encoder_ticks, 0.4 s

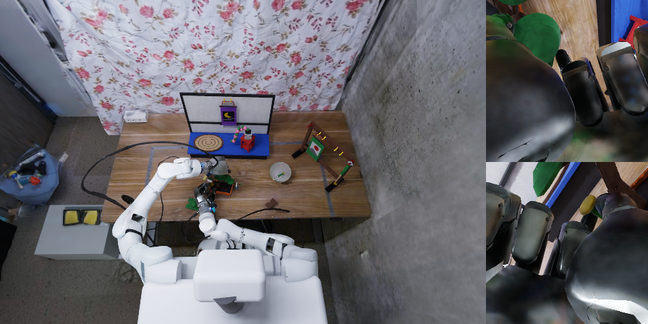R joints -36 -8 -74 -95 -146 21 57, 493 116 71, 78 -55 -31, -57 -82 4, 4, tips 5 -165 233, 5 -176 235, 9 -149 145, 31 -152 139, 49 -153 126. L joints 21 46 35 -108 49 -46 -42, 510 78 165, 21 14 -97, 55 -83 0, 52, tips -37 142 229, -38 208 227, -17 158 128, 3 162 122, 21 171 111. Camera -80 -21 1379, 48 -2 -88, -2 -100 1
1638,1959,1204,971,390,2289,2691,4,5,-165,233,5,-176,235,9,-149,145,31,-152,139,49,-153,126,2289,2576,2441,820,2604,1520,1566,52,-37,142,229,-38,208,227,-17,158,128,3,162,122,21,171,111

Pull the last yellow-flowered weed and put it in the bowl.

1644,1956,1210,946,397,2306,2697,0,5,-164,233,5,-176,234,9,-149,145,31,-152,139,49,-153,126,2290,2577,2443,822,2608,1523,1563,36,-37,141,229,-38,208,227,-17,158,128,3,162,122,21,171,111
